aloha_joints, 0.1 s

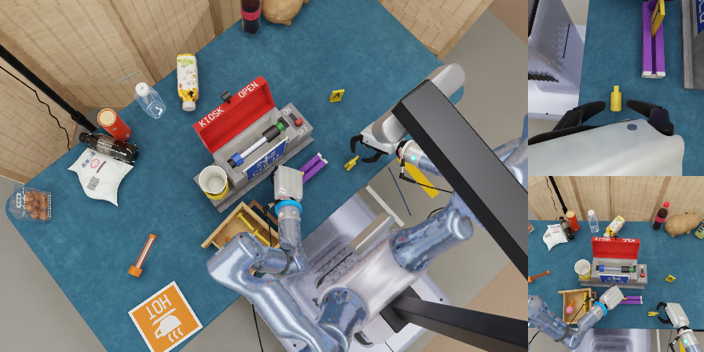R joints 1 -69 13 -123 -70 53 -27, 260 -241 86, -2 51 -86, 100 4 0, 28, tips -2 76 130, 0 127 136, -11 89 83, -29 88 79, -49 93 78. L joints -89 -97 5 -109 20 71 60, 332 -17 52, 1 0 -100, 64 -77 1, 21, tips 8 72 133, 10 117 139, 16 85 84, 33 86 78, 51 92 73. Camera 204 194 1292, 16 -15 -98, -66 -75 1
[-1.548, -1.688, 0.088, -1.904, 0.347, 1.238, 1.041, 0.20, 0.008, 0.072, 0.133, 0.010, 0.117, 0.139, 0.016, 0.085, 0.084, 0.033, 0.086, 0.078, 0.051, 0.092, 0.073, 0.011, -1.199, 0.229, -2.147, -1.224, 0.925, -0.470, 0.27, -0.002, 0.076, 0.130, 0.000, 0.127, 0.136, -0.011, 0.089, 0.083, -0.029, 0.088, 0.079, -0.049, 0.093, 0.078]

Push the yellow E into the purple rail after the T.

[-1.548, -1.688, 0.088, -1.904, 0.348, 1.238, 1.041, 0.00, 0.008, 0.072, 0.133, 0.010, 0.117, 0.139, 0.016, 0.085, 0.084, 0.033, 0.086, 0.078, 0.051, 0.092, 0.073, 0.009, -1.197, 0.228, -2.142, -1.221, 0.925, -0.472, 0.33, -0.002, 0.077, 0.129, 0.000, 0.126, 0.136, -0.011, 0.089, 0.083, -0.029, 0.088, 0.080, -0.049, 0.093, 0.078]
